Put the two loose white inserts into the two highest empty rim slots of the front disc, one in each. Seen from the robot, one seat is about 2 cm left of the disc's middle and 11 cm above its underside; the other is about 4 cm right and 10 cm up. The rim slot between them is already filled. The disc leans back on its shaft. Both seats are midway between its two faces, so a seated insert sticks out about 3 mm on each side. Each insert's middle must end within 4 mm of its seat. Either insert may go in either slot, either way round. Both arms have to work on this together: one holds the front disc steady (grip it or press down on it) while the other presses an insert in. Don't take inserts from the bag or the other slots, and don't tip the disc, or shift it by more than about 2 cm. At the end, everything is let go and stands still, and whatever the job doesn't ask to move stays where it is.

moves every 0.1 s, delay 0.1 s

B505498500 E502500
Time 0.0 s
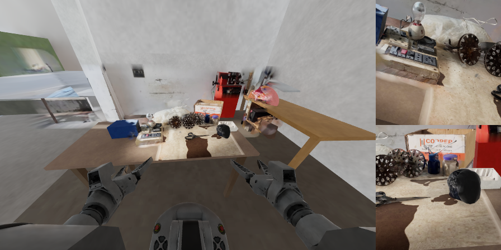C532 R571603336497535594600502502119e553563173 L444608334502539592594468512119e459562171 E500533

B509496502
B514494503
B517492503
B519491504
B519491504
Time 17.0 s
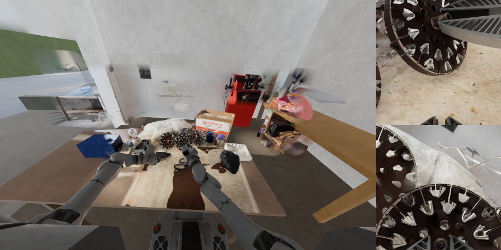C532 R494642408468517593577447536014e551603251 L469657391572545552559500419006e408587265 E500533

hold
L496493497
L492485494499500500500
L492479495494495500500
L496476497490492499500
L501476501488489499500
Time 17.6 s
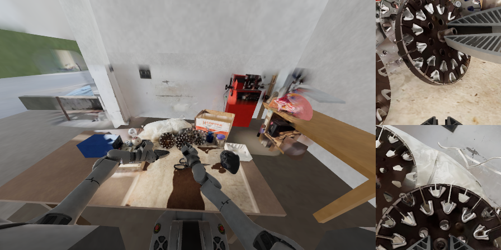C532 R494642408468517593577447536014e551603251 L467650391570548554562497422006e406586261 E500533

L503477504486487499500
L507476505486486498500
L508475507486486498500
L509474508486487498500
L508472510486487498500
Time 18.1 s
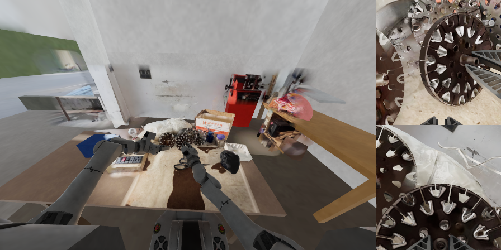C532 R494642408468517593577447536014e551603251 L468639393557560556579479442006e407587262 E500533

L509471511487486498500
L511470511487486498500
L511473510487487499500
L504475511484483501500e485461544
L506474513482478502500e502468550
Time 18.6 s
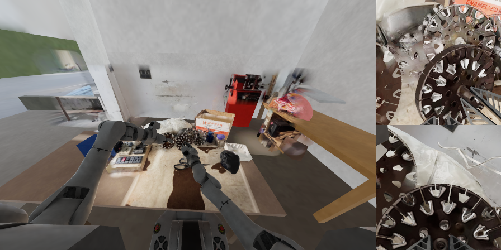C532 R494642408468517593577447536014e551603251 L474629398549568555587468462006e410583276 E500533

L512472513480475504500e495452555
L520476514481473505500e480423561
L516482512482471507500e474397566
L501495508481469509500e477385563
L480507506482469510500e486390555
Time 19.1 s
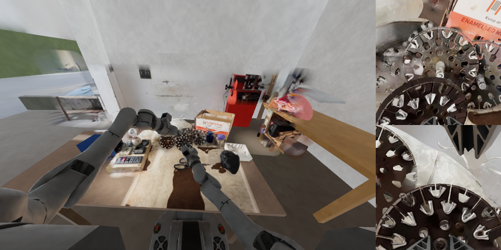C532 R494642408468517593577447536014e551603251 L491620404541573555591466477006e407567292 E500533

L468510507486471510500e496404544
L467505511491476508500e504422534
L475495516496482506500e508441525
L488482520501489503500e510461517
L501483515502495501500
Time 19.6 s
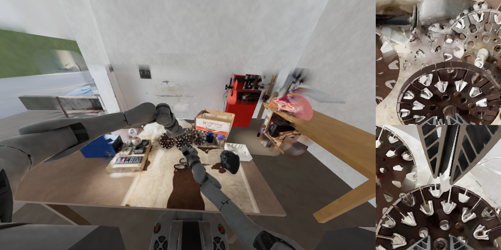C532 R494642408467517593577447536014e551603251 L487625404517585551596475509006e408537308 E500533

L505491508501497500500
L506496505500497501500
L506498504500497501500e512481510
L505493507
L504492506
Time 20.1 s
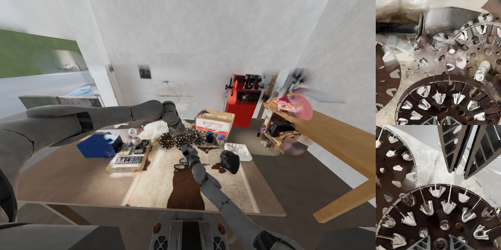C532 R494642408467517593577447536014e551603251 L488624407512585552596478515006e413529313 E500533

L502498502
hold
hold
hold
hold
hold
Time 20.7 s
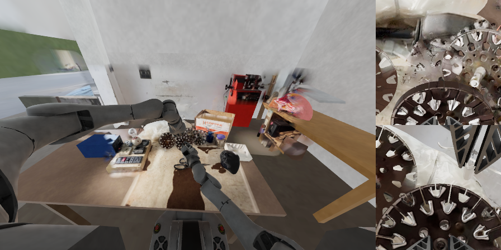C532 R494642408467517593577447536014e551603251 L489623408512584553596477515006e414528314 E500533

hold
L503505509500500501500
L505510517500500502500
L505507513
L502506511e514488508
L500507512e514485508
L500498518
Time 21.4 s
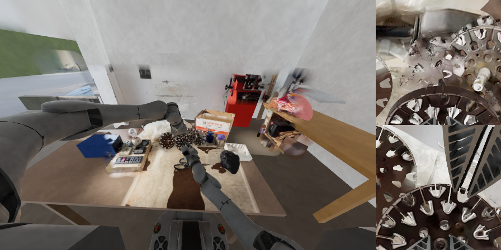C532 R494642408467517593577447536014e551603251 L490628413511585551597479515006e419527317 E500533

L501498511
L501503504
L501504504e509491504
L500504504e510489504
L501496509
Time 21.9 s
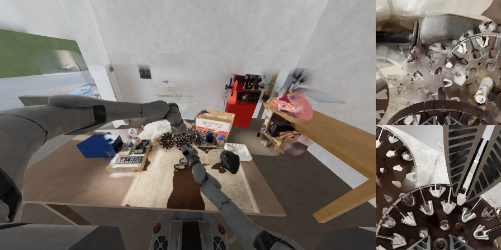C532 R494642408467517593577447536014e551603251 L490630416511585552597479515006e423524319 E500533

L501499508
L500502503
L500504501e507493503
L501505502e509492503
L501497505
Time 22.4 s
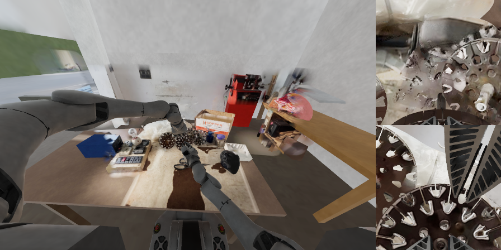C532 R494642408467517593577447536014e551603251 L490631418511585552597479515006e426521320 E500533

L501498502
hold
hold
L500499501500500500514
L500499501500500500512
L501499501500500500509
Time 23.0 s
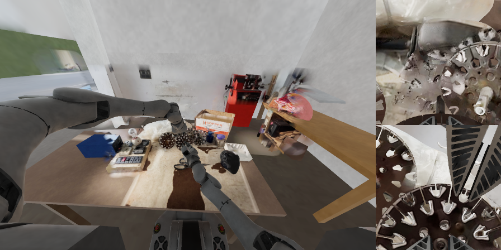C532 R494642409468517593577447536014e551603251 L490630419511585552597479515008e427520320 E500533

L501500501500500500509
L500500501500500500509
L500498498500500500509
L500497496500500500509
L500496494500500500508
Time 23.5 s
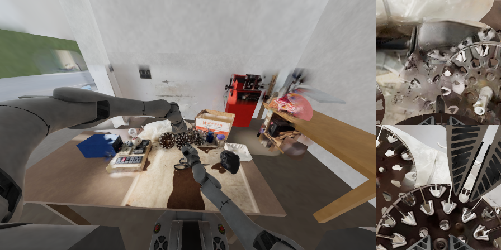C532 R494642409468517593577447536014e551603251 L490630419511585552597479515009e427520320 E500533

L500495493
L499496496e500491499
L499498499e502492500
L502496502
L502498500
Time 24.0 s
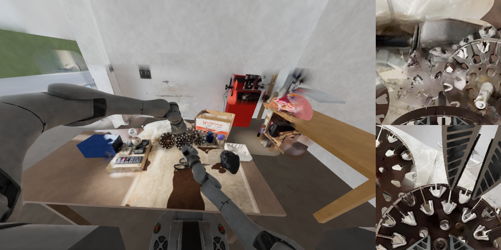C532 R494642409468517593577447536014e551603251 L490629417510585552597479515017e426518320 E500533

hold
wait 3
L501501496500500500495
L502502493500500500495
L500505494500500501495
L499507496500500501495
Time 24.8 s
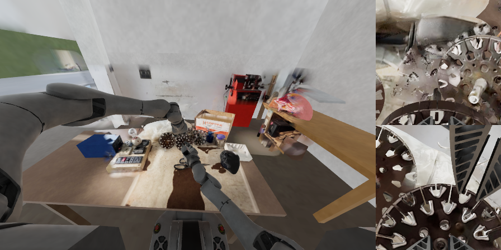C532 R494642409468517593577447536014e551603251 L491629416511585552596478515011e426517320 E500533

L499509499500500501495e507496502
L499508501e509494503
L502499505
L500499506
L499503505
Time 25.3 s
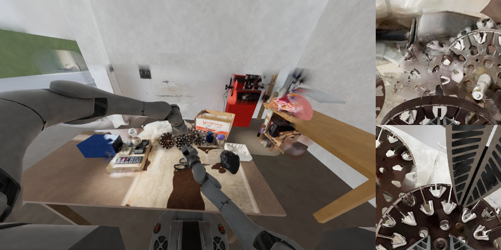C532 R494642409468517593577447536014e551603251 L491631416511585552597479515000e428516320 E500533

L499504503
L500506501e507496502
L500505499e506496502
L501498502
hold
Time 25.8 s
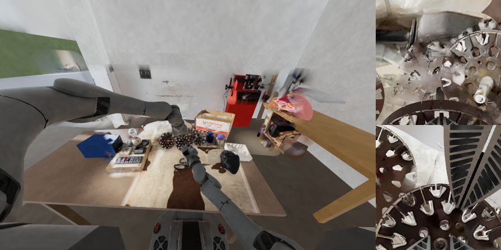C532 R494642409468517593577447536014e551603251 L491633417510585552597479515000e430516321 E500533

hold
hold
L498495491500500500525
L497490482500500500525
L483493478497500502515
L471498479494499504500
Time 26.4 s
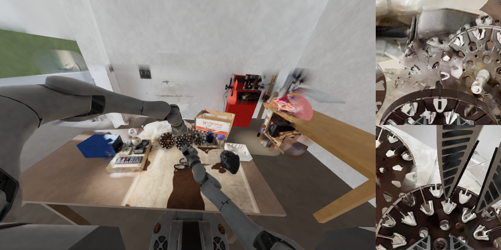C532 R494642409468517593577447536014e551603251 L490630412511585552597479515023e427514320 E500533

L471500481494499504500
L472502484494500504500
L468506484492500505500e497486496
L464507485492499506500e499486497
L468503490494500505500
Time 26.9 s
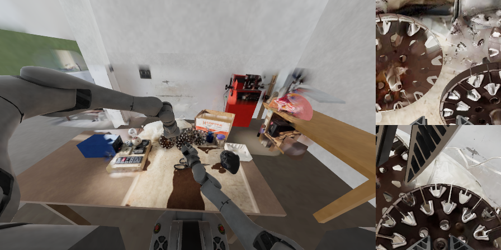C532 R494642409468517593577447536014e551603251 L477632404504591542597487518024e422509317 E500533

L468507489493500504500
L469509488493500504500
L477506491496500503500
L485510494497500502500
L489513496497500502500e507500503
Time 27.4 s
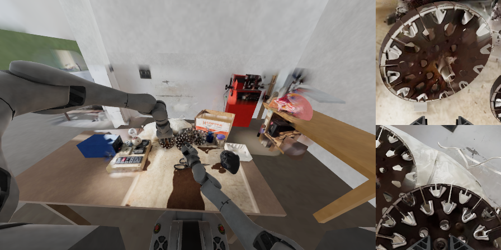C532 R494642409468517593577447536014e551603251 L462635399498595533598496519024e420507316 E500533

L492515496e509500504
L496509499
L497507500499500501500
L496507499
L497509496
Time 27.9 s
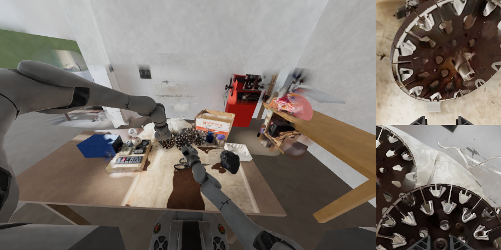C532 R494642409468517593577447536014e551603251 L459640399496595531598498520024e423507317 E500533

L496509496
L496508497
L496507497499500501500
L496506498e506500502
L497505498
